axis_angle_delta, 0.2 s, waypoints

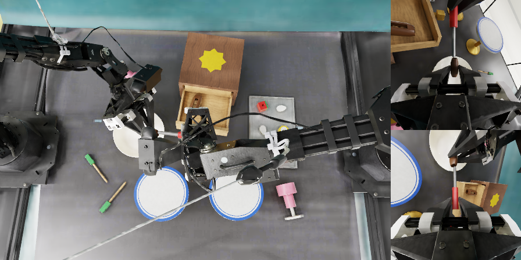R 13 20 124, 44 20 -87, 89 3 45, 15. L 41 129 57, -60 -46 -66, -80 41 44, 19. Camera -173 1 787, 29 1 -96, 3 -100 -1

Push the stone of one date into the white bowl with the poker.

right gripper: 0.0
left position: 0.1 -0.1 0.2; rotation: -0.79 -0.44 0.43 0.5; gripper: 1.6
